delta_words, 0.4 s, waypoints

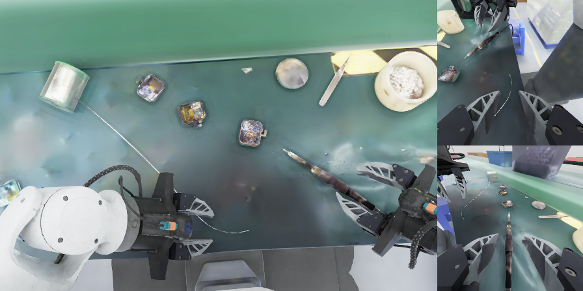R 213 760 68, -68 56 48, 58 0 81, 49. L -20 766 3, 67 74 -4, -7 0 -100, 34. Camera 812, 0 99 17, 100 0 0

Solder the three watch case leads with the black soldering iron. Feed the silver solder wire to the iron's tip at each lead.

R left 2 down 4 near 3 tipaway 0 close 1 L right 6 down 3 near 4 cw 1 close 1
